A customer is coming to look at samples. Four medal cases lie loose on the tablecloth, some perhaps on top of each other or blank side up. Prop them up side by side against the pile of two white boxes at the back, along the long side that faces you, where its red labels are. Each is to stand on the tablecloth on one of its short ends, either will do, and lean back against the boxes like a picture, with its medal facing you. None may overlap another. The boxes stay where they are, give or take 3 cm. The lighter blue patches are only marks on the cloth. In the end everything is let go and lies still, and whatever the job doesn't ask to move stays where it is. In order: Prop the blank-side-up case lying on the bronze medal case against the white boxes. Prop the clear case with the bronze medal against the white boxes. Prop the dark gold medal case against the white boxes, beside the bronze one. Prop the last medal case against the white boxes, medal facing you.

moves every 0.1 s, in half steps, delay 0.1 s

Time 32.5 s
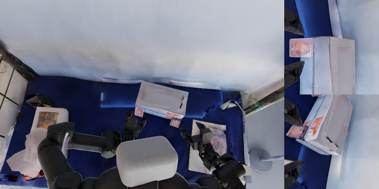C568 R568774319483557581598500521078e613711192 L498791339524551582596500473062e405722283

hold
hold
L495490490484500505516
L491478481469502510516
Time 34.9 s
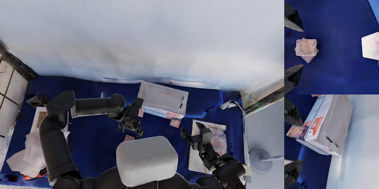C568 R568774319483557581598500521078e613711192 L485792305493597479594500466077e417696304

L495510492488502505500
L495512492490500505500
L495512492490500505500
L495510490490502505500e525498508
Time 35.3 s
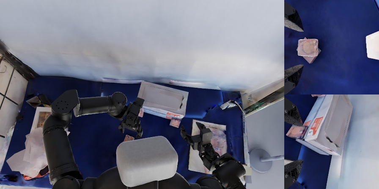C568 R568774319483557581598500521078e613711192 L485794303490595471594499465077e421696305

L495510492490502505500e527496508
L496508496492500505500
L498506500
hold
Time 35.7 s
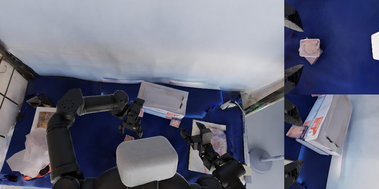C568 R568774319483557581598500521078e613711192 L484795302488593467594500465077e424697306

hold
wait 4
L497526490
L495550482
L492552479498502500500
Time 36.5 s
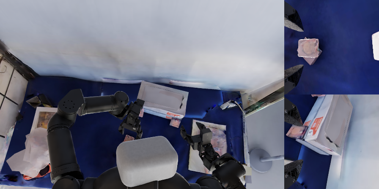C568 R568774319483557581598500521078e613711192 L483800300487593467594500465077e425699306

L495542482
L497528488
L497520492
L500510498500500500460
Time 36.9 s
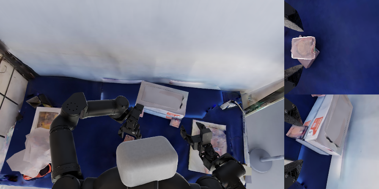C568 R568774319483557581598500521078e613711192 L482806298487593466593500464077e426702305

L502504500500500500460
L502500500502500500460
L500500500502500498460
L500500502500500498460
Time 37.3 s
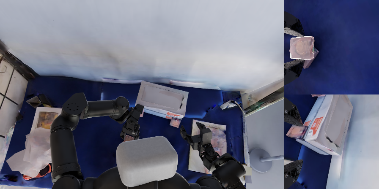C568 R568774319483557581598500521078e613711192 L483807297487593466593500464051e426703305

L500500502500498500460
L500500502500498500460
L502484502
L502468500
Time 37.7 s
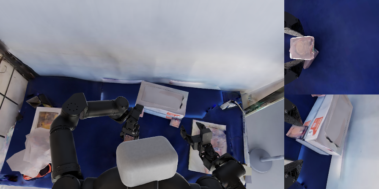C568 R568774319483557581598500521078e613711192 L482806297487593466593500464051e423701304

L502444506518498495490
L503428508531498488490
L502446500519500489490
L502478498506500496490
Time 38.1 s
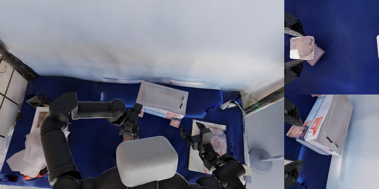C568 R568774319483557581598500521078e613711192 L483795297492597478594500465051e416697304

L500496504
L500498504
L500498504
L500498504
L500498504
L500498504
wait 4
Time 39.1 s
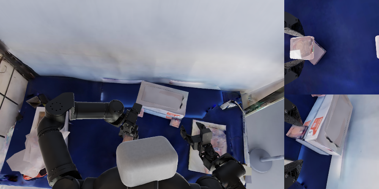C568 R568774319483557581598500521078e613711192 L483795298492597479594500465051e414695303

L519492515516500495490
L536484529529498488490
L546482531533498486490
L549490533535498485490
L548496531533498486490
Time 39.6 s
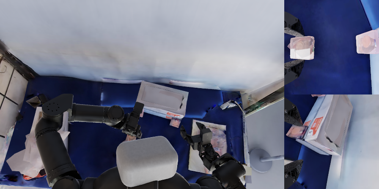C568 R568774319483557581598500521078e613711192 L491792307501600504594501467051e412695302

L546498529531498488490e510508503
L544502531533498488490e518510505
L546504527533500490490
L544508525533500490490
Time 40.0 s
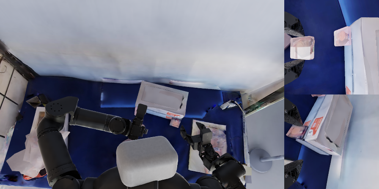C568 R568774319483557581598500521078e613711192 L500791316509595530595500470051e415699302

L544510527533500490490
L540512527531500490490
L538516531531498490490
L535520534531498492490
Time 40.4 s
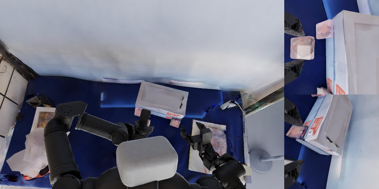C568 R568774319483557581598500521078e613711192 L510791325517582554596499471051e420705302

L535522534533498492490
L519518517518498497490
L511522513514498497490
L514516529522498494490
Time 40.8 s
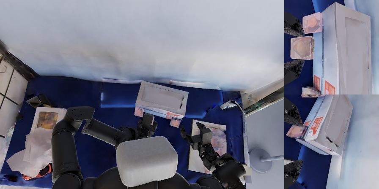C568 R568774319483557581598500521078e613711192 L515793331521570569596499472051e426713300

L512524521520498497490
L507518510510500499490
L502518506
L503518510
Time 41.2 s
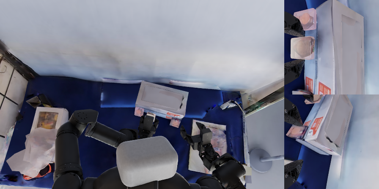C568 R568774319483557581598500521078e613711192 L516796335521563575596500473051e429717298

L505518508
L504514506
L504512506
L504512506
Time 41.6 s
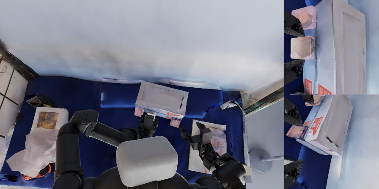C568 R568774319483557581598500521078e613711192 L517798337521563575596500473051e429717298

L504512506
L504512504
L502510504
L502506500
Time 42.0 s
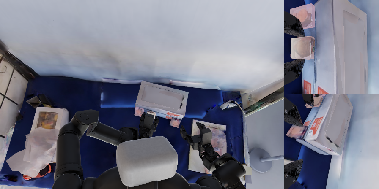C568 R568774319483557581598500521078e613711192 L517800338521563575596500473051e430718298

L502502498
L504502498
L504502498
L502502498
L502504498
L502504498
L502502498
L502502498
L502502498
L502502498
L502502498
L502502498
L502502498500500500514
L502502498500500500512
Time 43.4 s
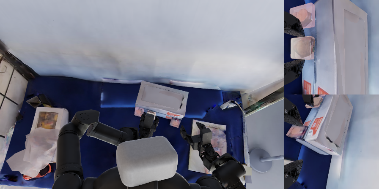C568 R568774319483557581598500521078e613711192 L517800338521563575596500473052e430718298

L500502500500500500510
hold
hold
hold
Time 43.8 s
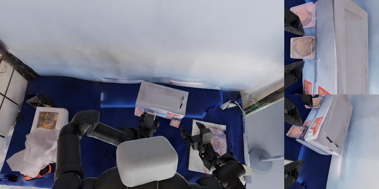C568 R568774319483557580598500521078e613711192 L518800338521563575596500472061e430718298

hold
L495490484
L490478469
L490460469
L492446479
L497462492
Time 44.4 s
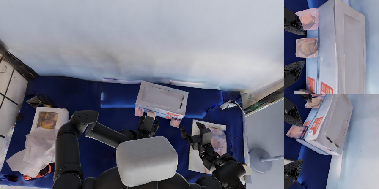C568 R568774319483557580598500521078e613711192 L516794332521563575596500473061e428717298

L500486498
hold
hold
hold
L487486487488510505516
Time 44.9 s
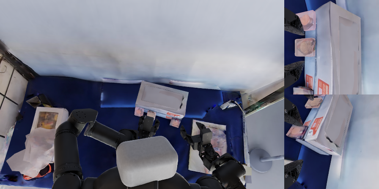C568 R568774319483557580598500521078e613711192 L516792332522563575596500473061e425712300

L476474472475520508516
L468470468473522510513
L463476465473522510505
L463486461473522512500
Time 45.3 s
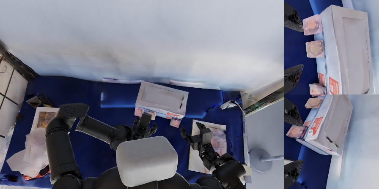C568 R568774319483557580598500521078e613711192 L510789324526579556591500458077e418702302

L461488463475522514500
L463492463475522514500
L461496463475522516500
L461500465477522518500
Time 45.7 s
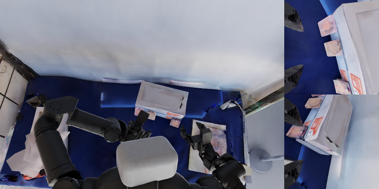C568 R568774319483557580598500521078e613711192 L502789314524591534582500443077e412690303

L463502465477522518500
L461506465477522520500
L461508465478522522500
L461512465480522524500
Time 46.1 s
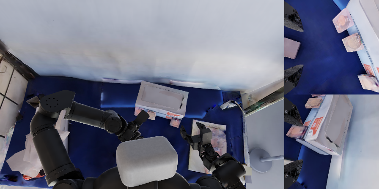C568 R568774319483557580598500521078e613711192 L493791305514598513572499431077e414683305

L463512465482522523500
L478508480489514513500
L483510485491512513500
L476514478487514517500
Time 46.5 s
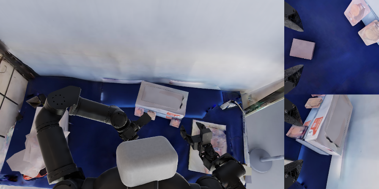C568 R568774319483557580598500521078e613711192 L488793299503600502563500422077e420680308

L480514475489514515500
L487508489495506508500
L491510491495506508500
L489512491493508509500
